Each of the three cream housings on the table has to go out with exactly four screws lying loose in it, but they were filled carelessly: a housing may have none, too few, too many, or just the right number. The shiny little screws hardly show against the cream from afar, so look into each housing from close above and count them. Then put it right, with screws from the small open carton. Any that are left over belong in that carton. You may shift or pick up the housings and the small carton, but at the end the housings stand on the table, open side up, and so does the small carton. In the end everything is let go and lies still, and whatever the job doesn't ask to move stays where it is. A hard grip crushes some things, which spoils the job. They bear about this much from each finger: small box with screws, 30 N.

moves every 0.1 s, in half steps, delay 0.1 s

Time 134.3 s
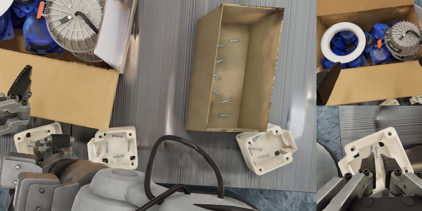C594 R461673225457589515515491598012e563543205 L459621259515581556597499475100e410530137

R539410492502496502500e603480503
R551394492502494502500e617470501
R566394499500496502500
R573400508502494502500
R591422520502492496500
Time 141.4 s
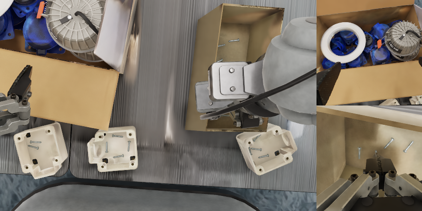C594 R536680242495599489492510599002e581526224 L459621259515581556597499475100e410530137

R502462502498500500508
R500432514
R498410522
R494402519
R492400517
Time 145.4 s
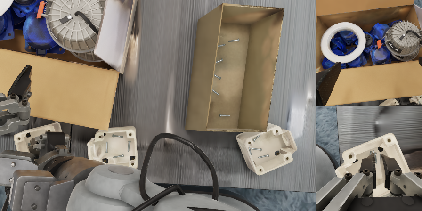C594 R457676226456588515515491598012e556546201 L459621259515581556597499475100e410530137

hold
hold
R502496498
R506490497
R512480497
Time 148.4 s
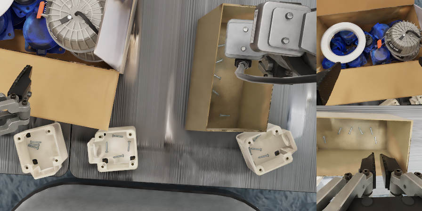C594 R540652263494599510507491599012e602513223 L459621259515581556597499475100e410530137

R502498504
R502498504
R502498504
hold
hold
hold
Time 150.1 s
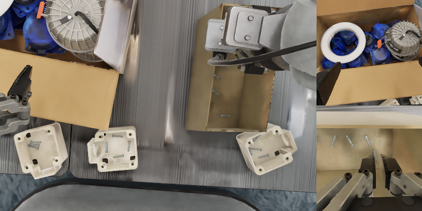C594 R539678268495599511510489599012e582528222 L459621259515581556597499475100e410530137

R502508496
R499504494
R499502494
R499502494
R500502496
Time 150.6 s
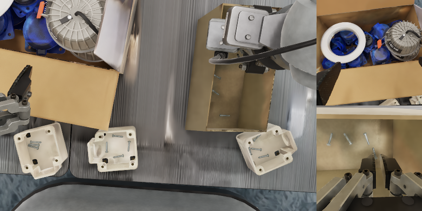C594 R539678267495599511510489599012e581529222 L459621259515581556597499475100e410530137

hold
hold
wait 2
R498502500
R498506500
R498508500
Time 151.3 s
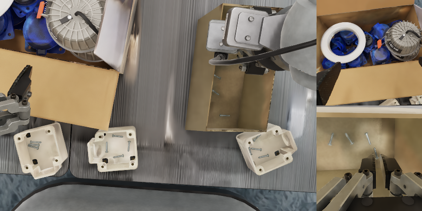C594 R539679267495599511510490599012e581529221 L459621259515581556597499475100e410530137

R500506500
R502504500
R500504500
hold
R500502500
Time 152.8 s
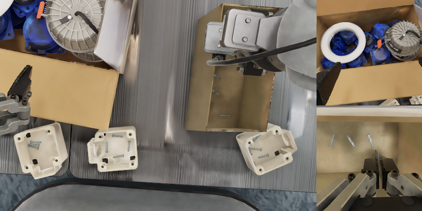C594 R539680266495599510510490599003e579530221 L459621259515581556597499475100e410530137

R501500506
R500500504
R500500504
R500500504
R500500504502500500508
R500500504
R500498504502500500490
R500498504
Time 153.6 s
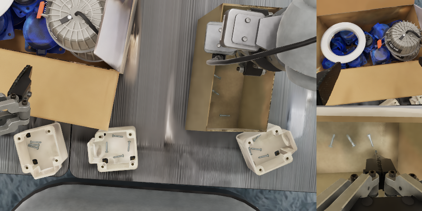C594 R539680267495599510510490599002e579530221 L459621259515581556597499475100e410530137

hold
hold
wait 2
R502488500
R502476498
R500452498
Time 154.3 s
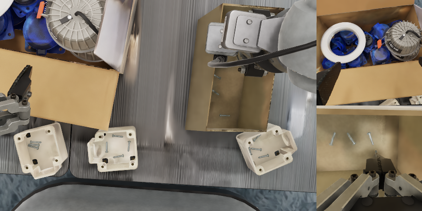C594 R540678266496599511510490599002e582528221 L459621259515581556597499475100e410530137

R496436496
R490436499
R486442498
R488466499
R492488501
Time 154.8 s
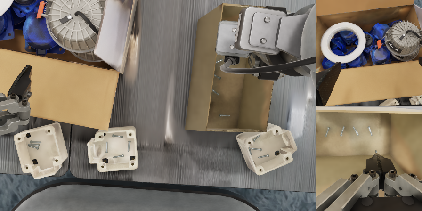C594 R540666265495599511510490599002e593521223 L459621259515581556597499475100e410530137

R494498501
R496498502
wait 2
R500478500
R502458498
R497436494
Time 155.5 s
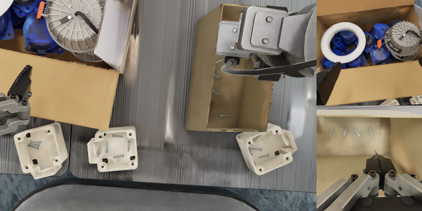C594 R541662265496599511510490599002e597519222 L459621259515581556597499475100e410530137

R489422487502500504499
R452418463507500511499
R423424440512500515499
R392440415510500521499
R381454407511500525499e516518462
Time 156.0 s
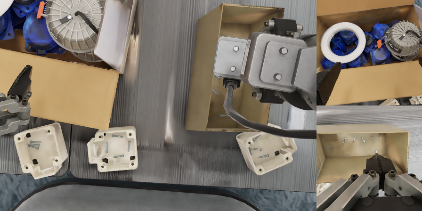C594 R529643256488597519513482598002e607515217 L459621259515581556597499475100e410530137

R383470406509500527499e504526467
R383480406505500528499
R385496410499500526499
R378504417497498527499
R379520429496498521499
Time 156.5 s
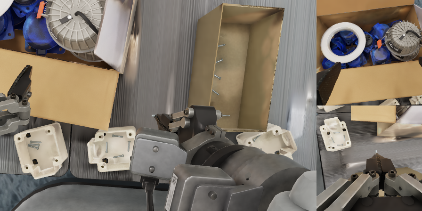C594 R499639236465590524518481597002e603524209 L459621259515581556597499475100e410530137

R384536434492498515499
R388556448491496509499
R397572461492496505499
R413590477492498503499
R428604486492498499499e389542498
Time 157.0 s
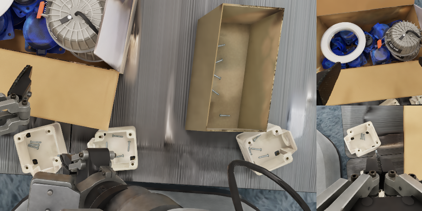C594 R469652224455588517516489598002e584537208 L459621259515581556597499475100e410530137

R462586500
R484560504
R502534502
R502514496
R499504494
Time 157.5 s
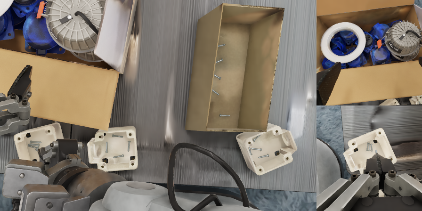C594 R463664225457589516516490598002e570542207 L459621259515581556597499475100e410530137

R499504494
R500502496
hold
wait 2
R494512501
R488526501
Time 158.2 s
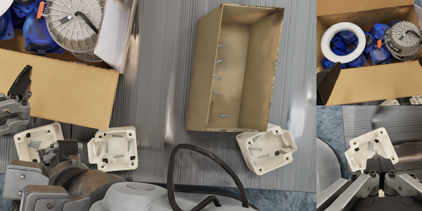C594 R462665225456589515516491598002e567542207 L459621259515581556597499475100e410530137

R484536504
R485544508
R487542509
R493540507e461514476
R499528506500500500514e475512477
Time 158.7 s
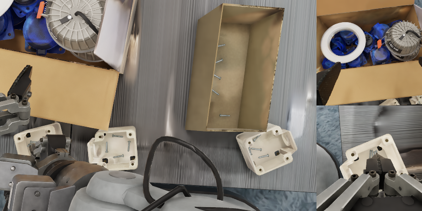C594 R457674226456589515514490598001e559544205 L459621259515581556597499475100e410530137

R498518504498502500511
R501508508500502498508
R498502504
hold
hold
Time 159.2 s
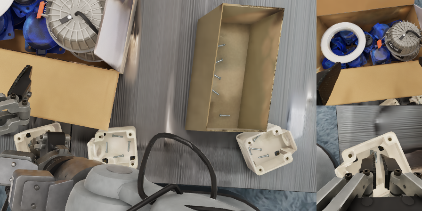C594 R457677226457589515515491598011e557546202 L459621259515581556597499475100e410530137

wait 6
R502492500
R506486497
R510476497
R514468498
R518452498
R519442494e566492497
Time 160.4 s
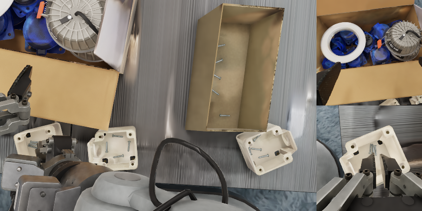C594 R462671224458589515515491598011e564545203 L459621259515581556597499475100e410530137

R521436494e570490492
R521434488
R525444487500498504524
R529452493500500504524
R526472495500500502516
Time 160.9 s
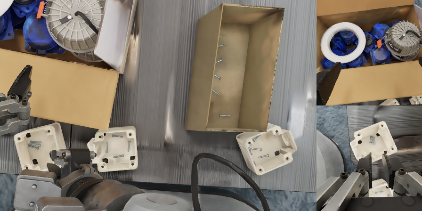C594 R470658222457589515515491598030e578542202 L459621259515581556597499475100e410530137

R514484498
R510488501
R510492501
R504496502
hold
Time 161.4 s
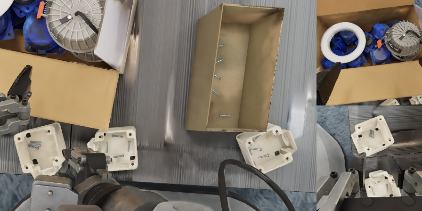C594 R472656222456589515516491598034e584540202 L459621259515581556597499475100e410530137

hold
hold
hold
hold
hold
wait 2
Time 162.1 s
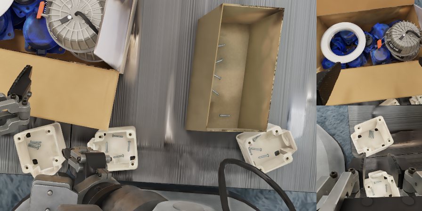C594 R472656222456589515515491598034e584540202 L459621259515581556597499475100e410530137

hold
hold
hold
hold
hold
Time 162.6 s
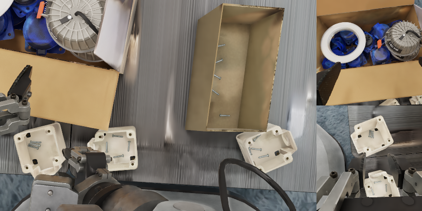C594 R472656222456589515515491598034e584540202 L459621259515581556597499475100e410530137

done
